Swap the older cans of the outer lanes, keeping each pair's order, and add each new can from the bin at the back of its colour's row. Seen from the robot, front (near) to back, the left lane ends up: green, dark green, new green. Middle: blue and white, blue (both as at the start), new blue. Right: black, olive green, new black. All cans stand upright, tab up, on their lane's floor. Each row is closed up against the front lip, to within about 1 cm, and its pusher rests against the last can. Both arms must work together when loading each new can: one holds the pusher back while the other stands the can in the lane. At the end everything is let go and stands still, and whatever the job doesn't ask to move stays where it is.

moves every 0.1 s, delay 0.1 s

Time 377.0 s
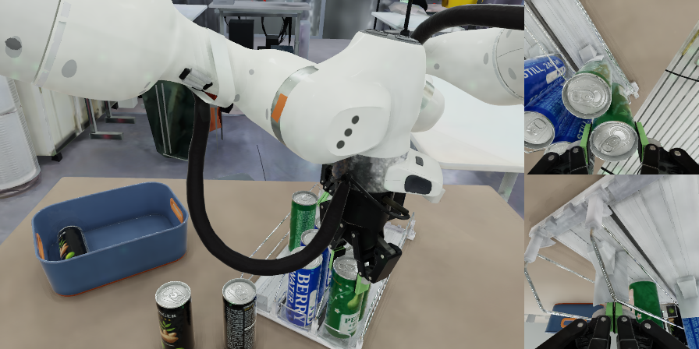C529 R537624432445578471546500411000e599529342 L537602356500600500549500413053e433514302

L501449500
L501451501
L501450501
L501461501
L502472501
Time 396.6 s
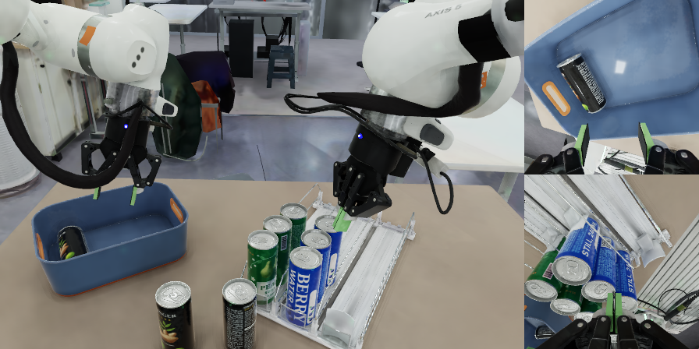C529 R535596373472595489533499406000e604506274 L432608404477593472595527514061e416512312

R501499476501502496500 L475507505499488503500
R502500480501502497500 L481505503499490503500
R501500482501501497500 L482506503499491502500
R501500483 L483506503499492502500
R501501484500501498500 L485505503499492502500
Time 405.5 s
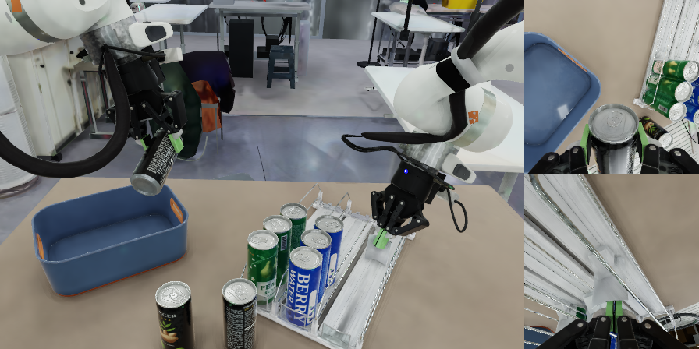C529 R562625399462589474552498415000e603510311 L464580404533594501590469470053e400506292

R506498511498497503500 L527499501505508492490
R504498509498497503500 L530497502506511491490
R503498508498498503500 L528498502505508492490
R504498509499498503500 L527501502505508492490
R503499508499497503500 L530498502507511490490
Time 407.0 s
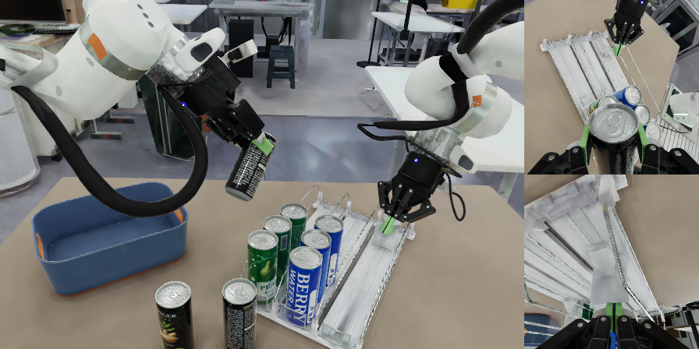C529 R568625410456583465561499421000e605517326 L506578403570571498544454423053e409508299

R502498505499499501500 L529502504505508493490
R501498504499498501500 L530499502507511490490
R501498504 L526499501505509491490
R502498505499499502500 L528503503504508492490
R502499505499498502500 L532498502506510491490
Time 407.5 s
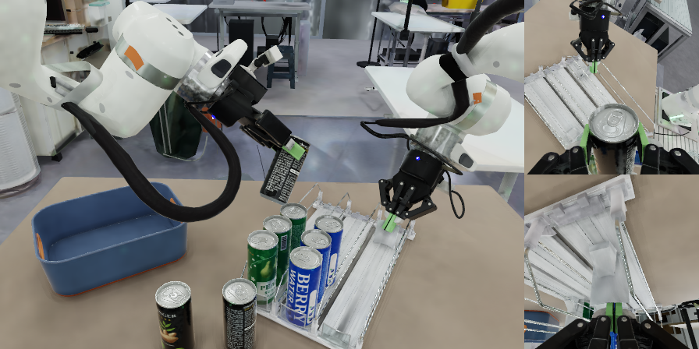C529 R570624412455581463563499422000e606519329 L521579402579561491523457413053e417510305

R501499504 L527499502505508492490
R501499505 L527503504505508493490
R501499504499499501500 L530499502506511490490
R501498504 L527499503504509492490
R502498505499498502500 L528503505504508492490
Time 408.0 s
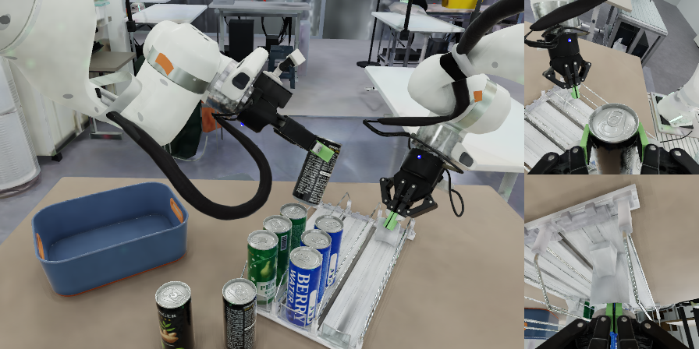C529 R571624414454580461565499424000e607521332 L537580402585550481500465406053e426515312

R502498505 L530498501506510490490
R501498504499499501500 L526498501504508491490
R500499502 L528504504504508493490
L530499502506511490490
L526498503504509492490
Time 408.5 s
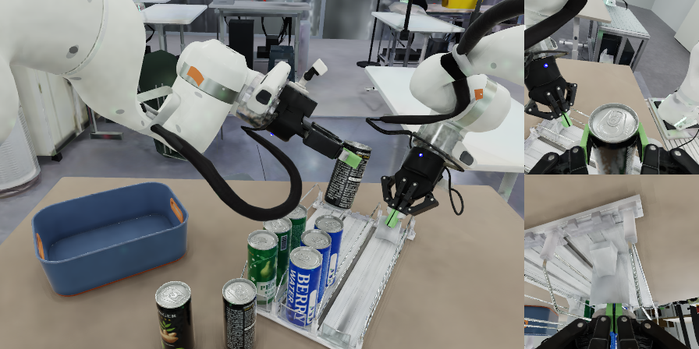C529 R572624415454579459566500424000e607522334 L549580401587541472481474405053e434521319

L528503505504508492490
L530499502506510490490
L526498502504509492490e510523523
L524509505505509492490e511529527
L521509503507512489490
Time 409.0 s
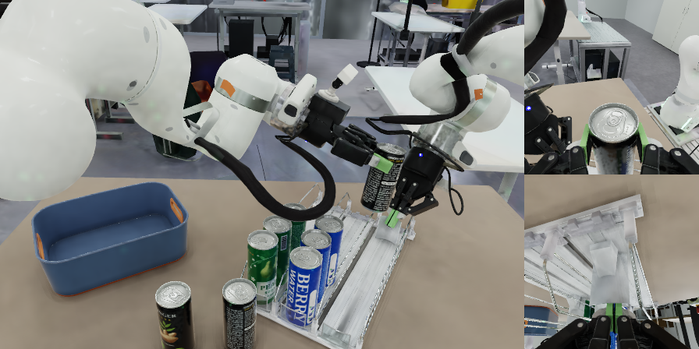C529 R572624415454579459566500425000e607522334 L563581401586532460462487408053e442533329

L517522502505511490490
L510534504504508492490
L500532504502504495490
L499525502500502497490
L501523502
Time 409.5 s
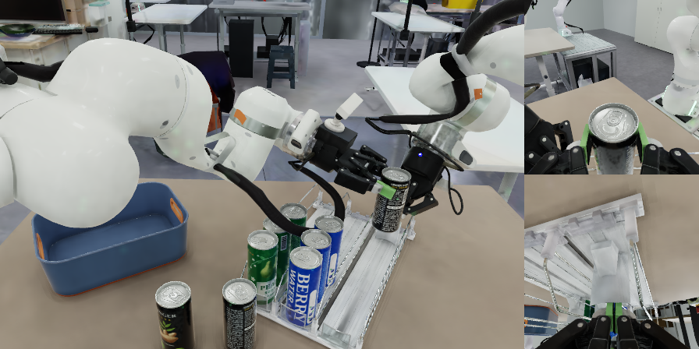C529 R572624415454579459566500425000e607522334 L568595401583525450448499415053e447547339

L501523502
L500520504
L501518503
L501516502
L501515502
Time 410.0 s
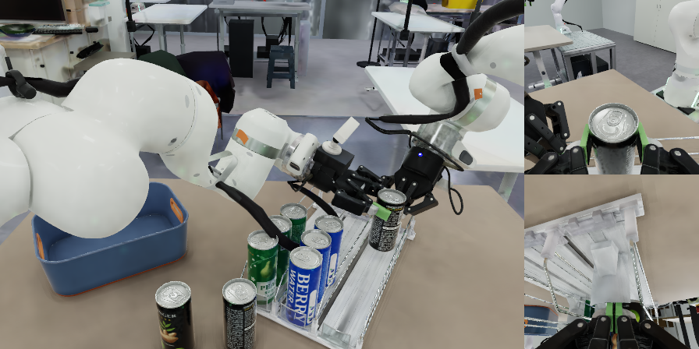C529 R572624415454579459566500425000e607522334 L568606400582525449448499415053e448551341

L500513503
L500511503
L501506503
L501505503
L501505503
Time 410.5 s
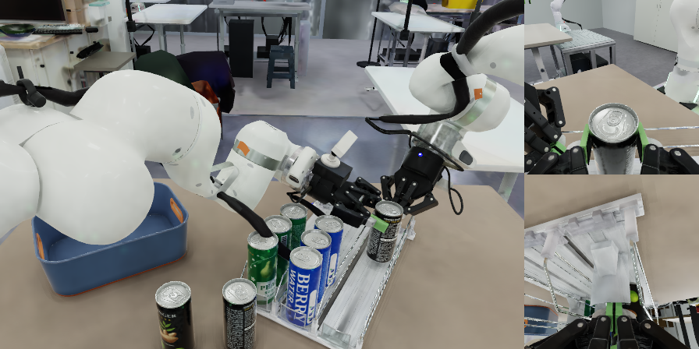C529 R572624415454579459566500425000e607522334 L568612400583525449448500415053e449554342

L500506503
L501505503
L501505503
L501504503
L500504503
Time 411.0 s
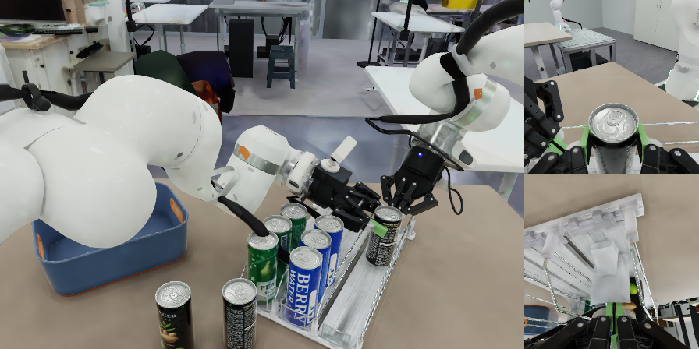C529 R572624415454579459566500425000e607522334 L568616400582525449448499415053e449555342

L500502503
L500502503500499499514
L500502502500499499510
L500502502500499500510
L500501502
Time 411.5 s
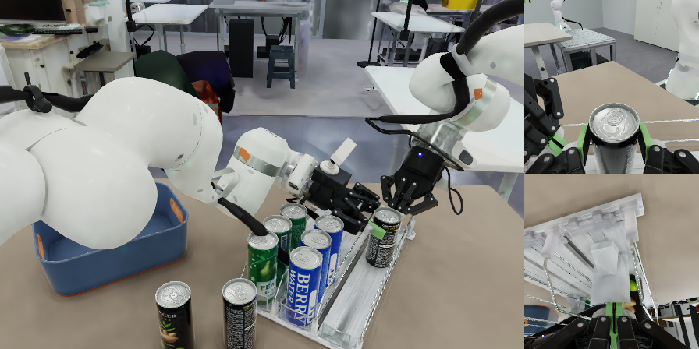C529 R572624415454579459566500425000e607522334 L568616400583525449448500415061e449556342

L500501502
L500501502
hold
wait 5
L497494502
L495487503
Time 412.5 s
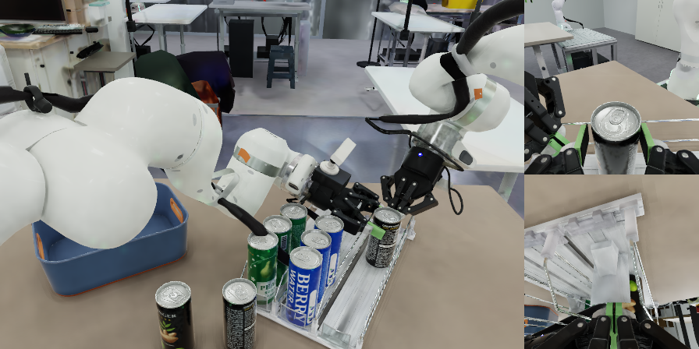C529 R572624415454579459566500425000e607522334 L568616401583525450449500414062e449554342

L489472506
L485463507501500502500
L482456505503500507500
L483455501506500512500
L479463490506497516500
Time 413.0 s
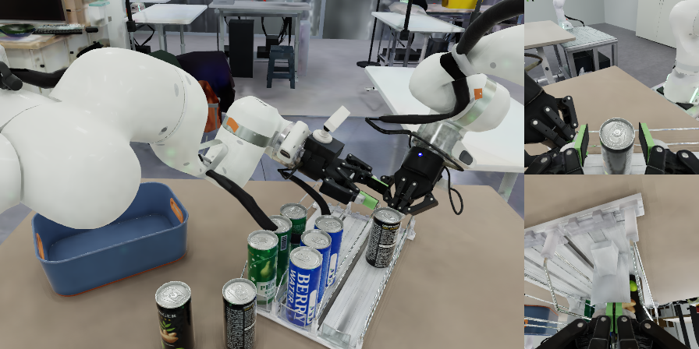C529 R572624415454579459566500425000e607522334 L562599405582531451449500414062e445547339

L474474482505494517500
L470486475504493516500
L471490476504493515500
L478495482503494511500
L477499481502494511500
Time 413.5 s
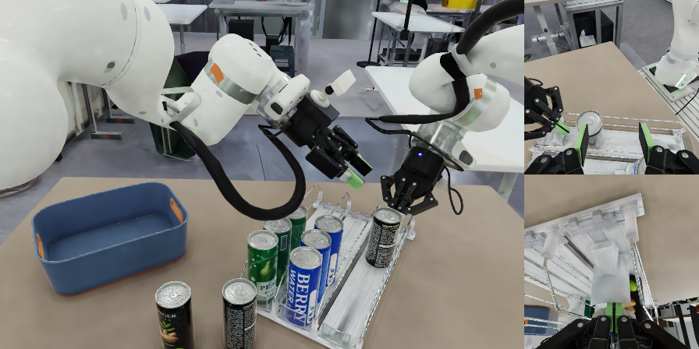C529 R572624415454579459566500425000e607522334 L549587395573557463459494409062e437524321

L473501479502493513500
L475499479503494511500
L475498478503494511500
L472504479502494513500
L475502481502495512500
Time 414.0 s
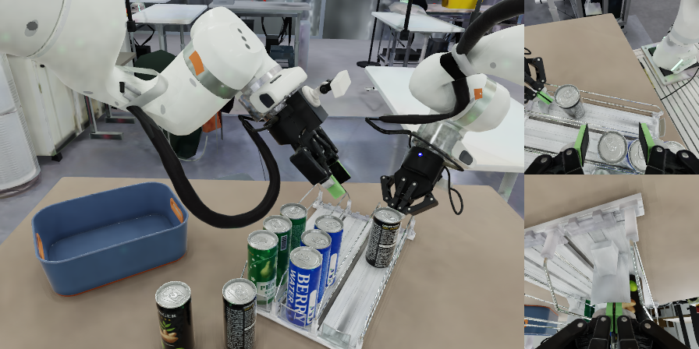C529 R572624415454579459566500425000e607522334 L538587387564572472470490405062e428515309

L474501479503494511500
L472508480503493513500
L476507480503495511500
L476507480502495511500
L473513481502493513500
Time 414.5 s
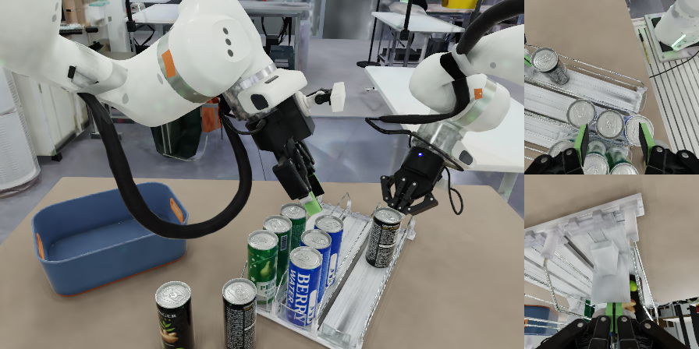C529 R572624415454579459566500425000e607522334 L526589377550585482481490402062e417509299

L477512481503494512500
L477510480503495511500
L473513481502494513500
L476512481502494512500
L477511481503494511500
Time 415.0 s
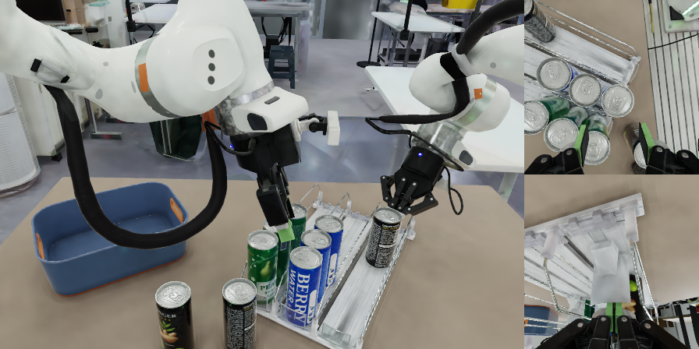C529 R572624415454579459566500425000e607522334 L514595368531594490494491401062e409507293

L474514481503494512500
L476515482502495511500
L480511485502495510500
L482511488502496509500
L484510488502497508500
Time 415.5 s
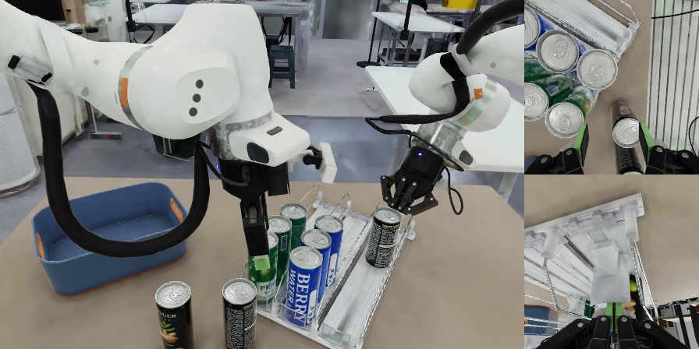C529 R572624415454579459566500425000e607522334 L504601360514599496504496400062e405506289

L487508490501497505500
L488506493501497505500
L492505494500498503500
L494504494500499503500
L492504496500499503500
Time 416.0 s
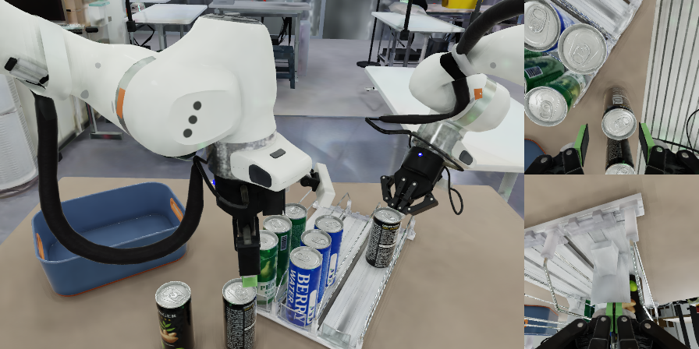C529 R572624415454579459566500425000e607522334 L499604356505600499509498400062e404506287

L492504495501498503500
L493504494501498503500
L492504494500499503500
L494503497
L496501499
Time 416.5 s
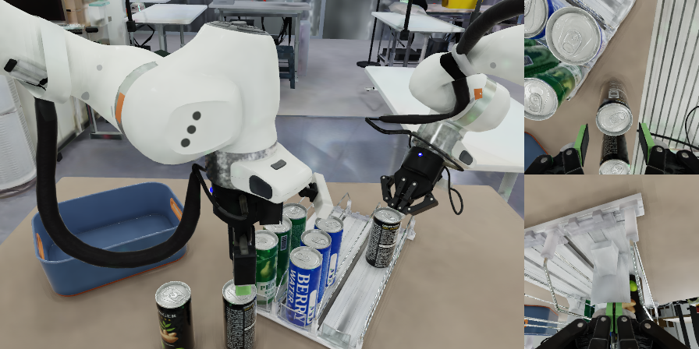C529 R572624415454579459566500425000e607522334 L497606354500600500511500401062e403506287

L498500500
L498500499
L498500499
L498501499
L498501499
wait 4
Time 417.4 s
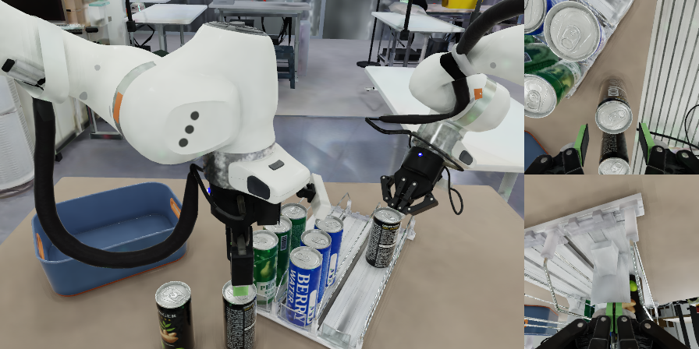C529 R572624415454579459566500425000e607522334 L496606354500600500511500401062e403506286

hold
L500508500
L501516500
L501524500
L502525501
L501517501
L501509500
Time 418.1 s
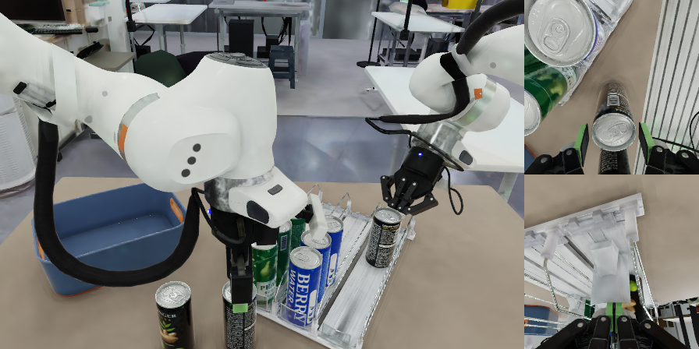C529 R572624415454579459566500425000e607522334 L496616354500600500511500401062e406506288

L501502500500500500462
L501501499500500500462
L501501500500500500465
L501500500500500500472
L501495500500500500472
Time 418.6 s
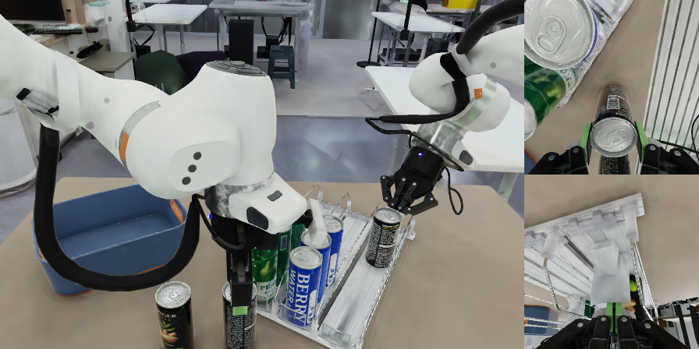C529 R572624415454579459566500425000e607522334 L496616354500600500511500401052e405506288

L501489500500500500472
L501472500
L500458499
L499450499
L499451499
L500464500
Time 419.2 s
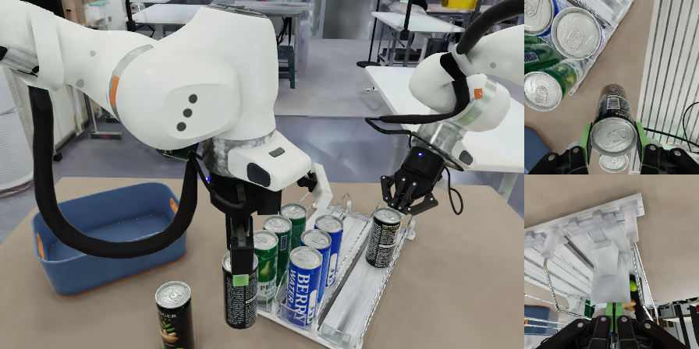C529 R572624415454579459566500425000e607522334 L496597354500600500511500401052e402506285

L500475500
L500490500
L500496500
hold
hold
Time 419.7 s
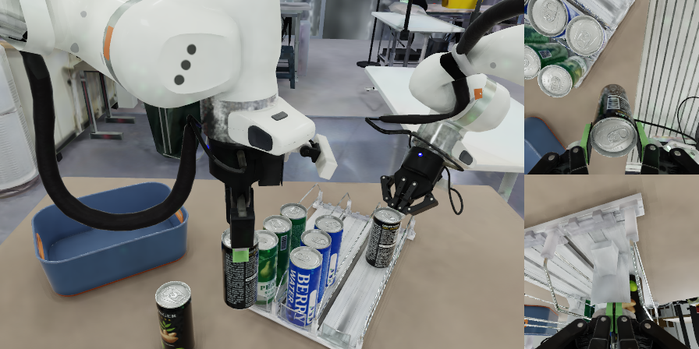C529 R572624415454579459566500425000e607522334 L496591354500600500511500401052e401506284

L504490500
L507482501
L516466502
L521458502
L530465503
L533479503
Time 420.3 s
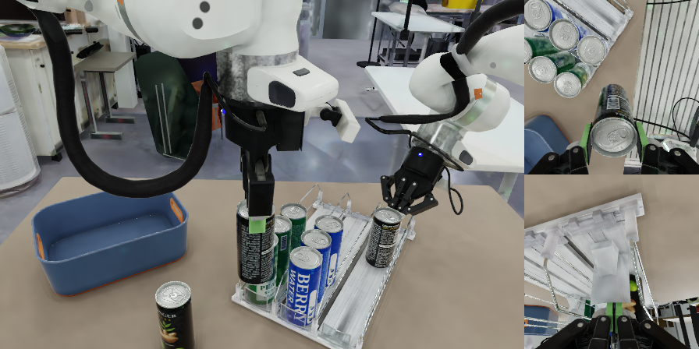C529 R572624415454579459566500425000e607522334 L504575355500600500511500401052e406506287

L530492504
L530495504
L532495504
L538499504
L525501503
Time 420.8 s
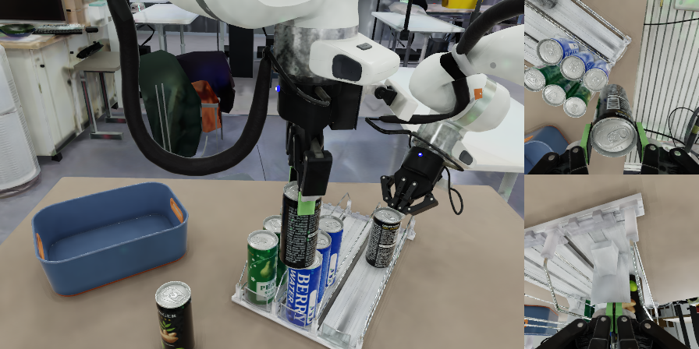C529 R572624415454579459566500425000e607522334 L519574356500600500511500401052e417508293

L523500503
L526500503
L538503504
L533518503
L523524503
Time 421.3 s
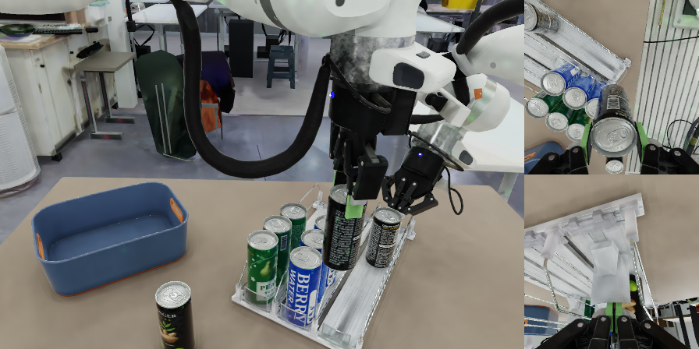C529 R572624415454579459566500425000e607522334 L534576358500600500511500401052e429512299

L513522502
L508526501
L502531500
L500537500
L501522500
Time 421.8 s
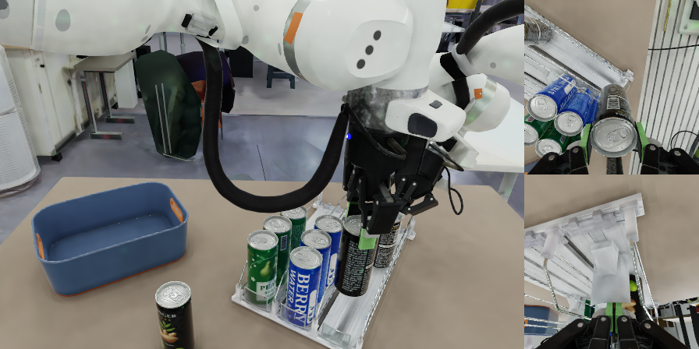C529 R572624415454579459566500425000e607522334 L539591359499600499511499401052e434514301

L501520500
L500524500
L500533499
L501522500
L500513499
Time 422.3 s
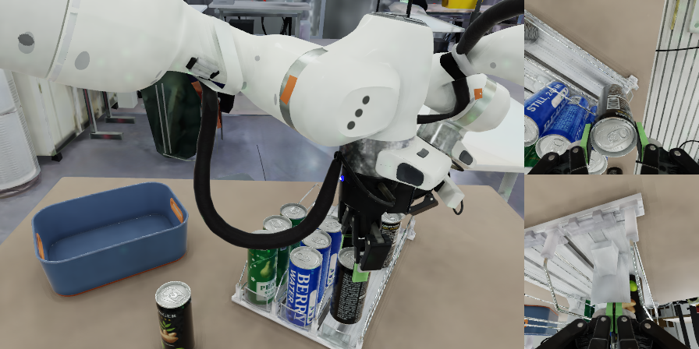C529 R572624415454579459566500425000e607522334 L539606358499600499511500401052e436515302

L498511498
L498516497
L499513498
L500506499
L500505499
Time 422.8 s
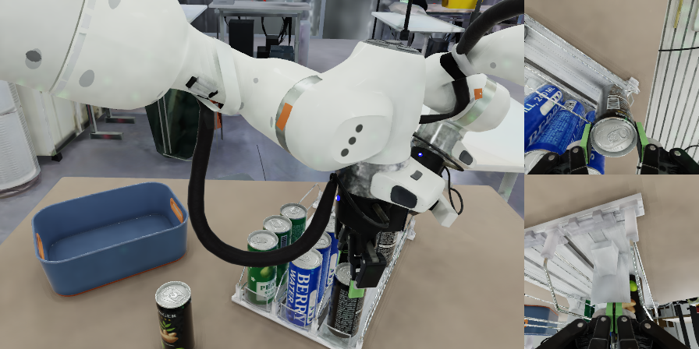C529 R572624415454579459566500425000e607522334 L538611357499600499511500401052e436515302

L501506499
L500508499
L500508500
L500505500
L501503500
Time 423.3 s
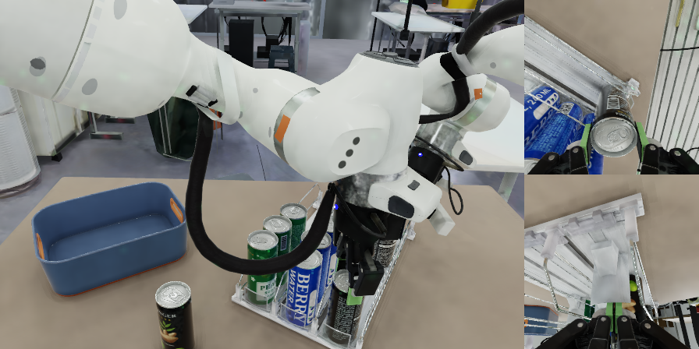C529 R572624415454579459566500425000e607522334 L538614357499600499511500401052e436515302

L501503500
L501503500500499500514
L501503500500499500509
L501503500500500500509
L501503500
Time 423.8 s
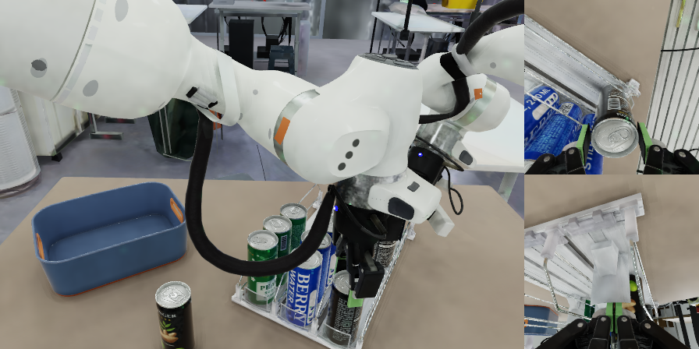C529 R572624415454579459566500425000e607522334 L538614357499600499512500401060e436516302

hold
hold
hold
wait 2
L500493500
L500486500
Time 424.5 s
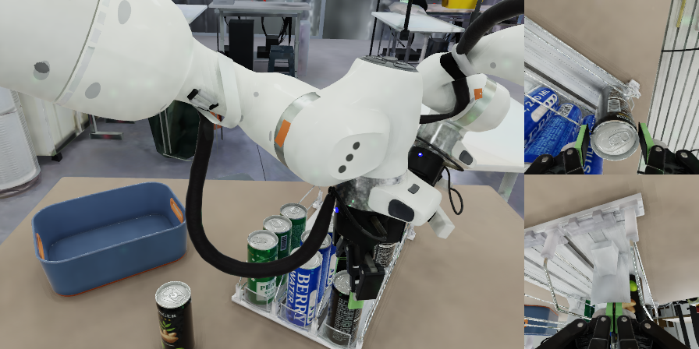C529 R572624415454579459566500425000e607522334 L538615357500600500512500401061e436515302

L497470499
L494461499
L479462498
L467471497
L460486496
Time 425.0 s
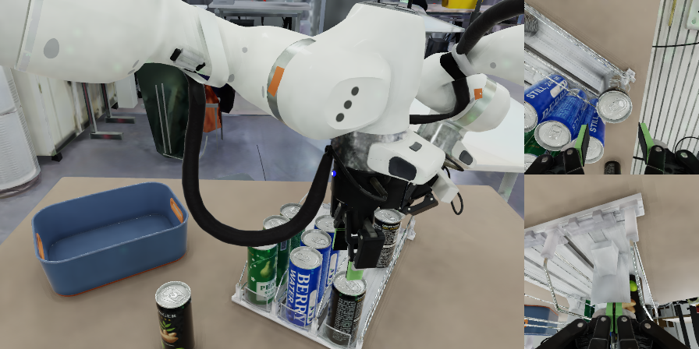C529 R572624415454579459566500425000e607522334 L534600357499600500511500401061e431513299

L462494495
L464500495
L465500497
L463499497
L463500496
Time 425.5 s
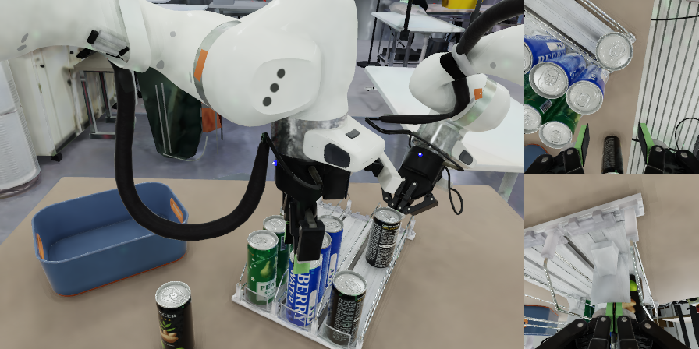C529 R572624415454579459566500425000e607522334 L515597355499600499512499401061e416508292

L463502496
L463504497
L463505497
L464507497
L464509497
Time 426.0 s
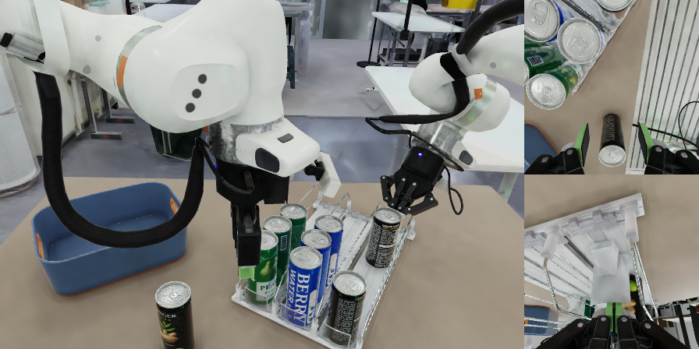C529 R572624415454579459566500425000e607522334 L496598353500600499512499401061e402506285

L464510497
L467510497
L473508497
L479507499
L483506499
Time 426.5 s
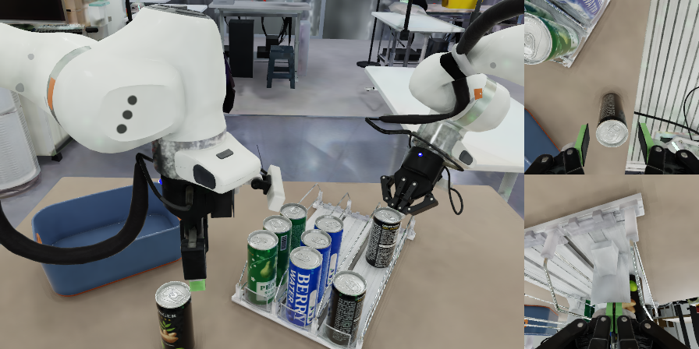C529 R572624415454579459566500425000e607522334 L481603352500600499512499401061e391507278

L486505500
L489503499
L491503500
L492502500
L491503500
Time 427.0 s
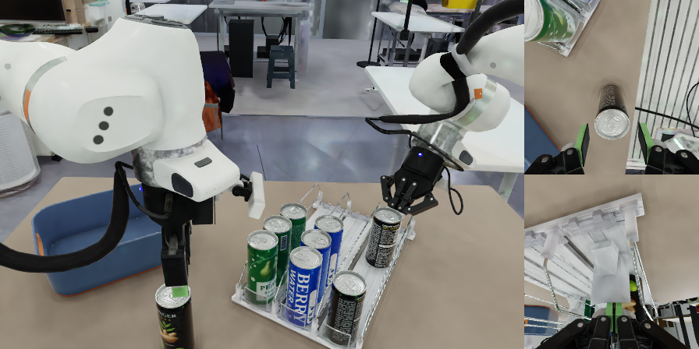C529 R572624415454579459566500425000e607522334 L475605351500600499512499401061e388508276

L491502500
L491502500
L493502500
L496501500
L498500501
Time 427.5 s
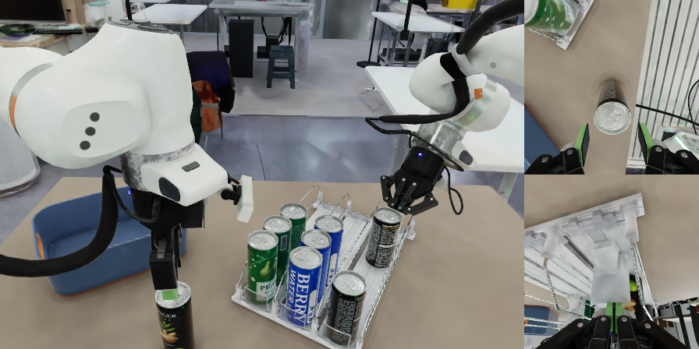C529 R572624415454579459566500425000e607522334 L472606351500600499512499401061e386508274

hold
L498499501
hold
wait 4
L500510500
L500519500
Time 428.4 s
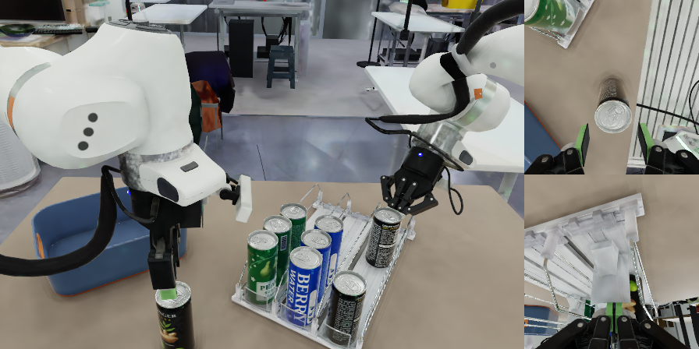C529 R572624415454579459566500425000e607522334 L472606351500600499511500401061e386508274

L501528501
L502528502
L502518502
L502510501
L501502500500500499463
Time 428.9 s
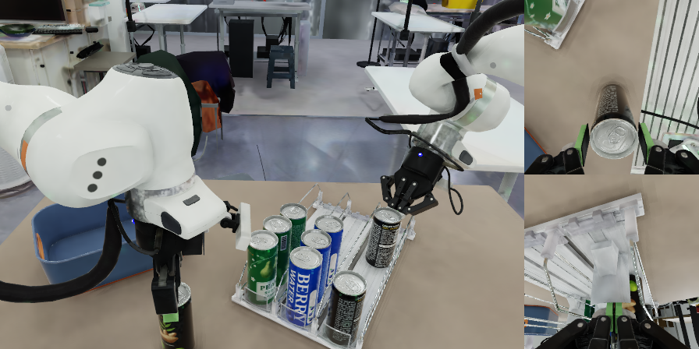C529 R572624415454579459566500425000e607522334 L472617351499600500511500401061e389507277

L501502500500500499463
L501501500500500499466
L501500500500500500472
L501494500500500500472
L501489500500500500472
L500472500
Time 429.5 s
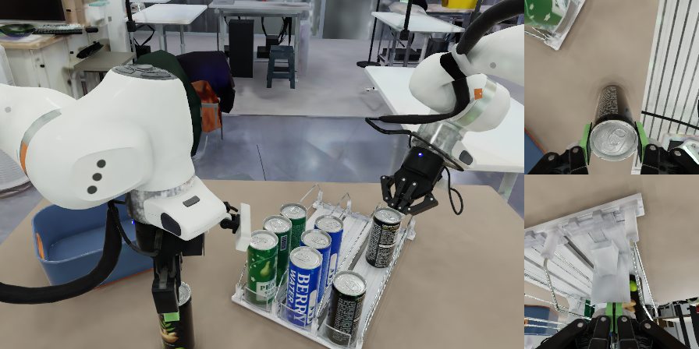C529 R572624415454579459566500425000e607522334 L472617351500600500511500401053e389507276

L500460500
L500451500
L500451500
L501464500
L501474500
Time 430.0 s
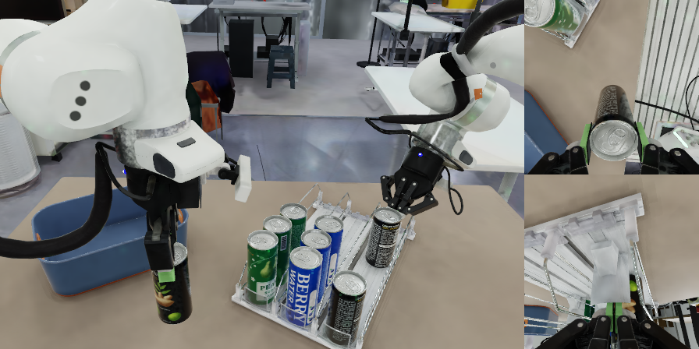C529 R572624415454579459566500425000e607522334 L472597352500600500511500401053e384509272

L501490499
L500496500
hold
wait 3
L505490501
L508481502
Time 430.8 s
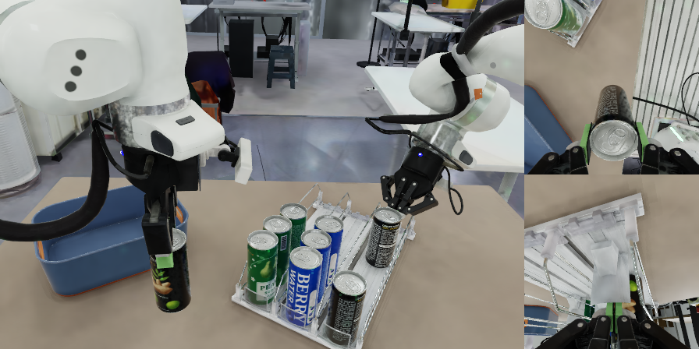C529 R572624415454579459566500425000e607522334 L472592352500600500511500401053e385509271

L517465505
L523457507
L531467509
L533484509
L532496510
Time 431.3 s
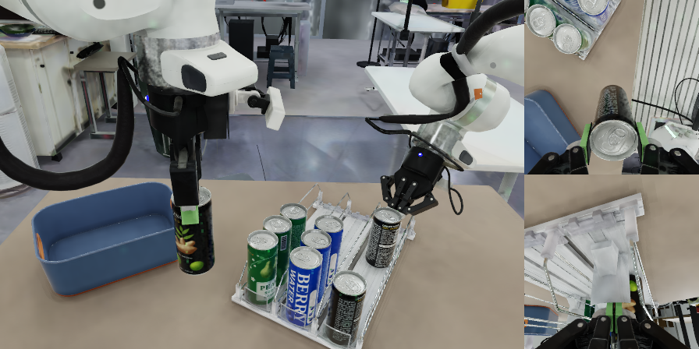C529 R572624415454579459566500425000e607522334 L484576355500600500511500401053e393507277

L533496510
L534496510
L536500510
L525501508
L524499508
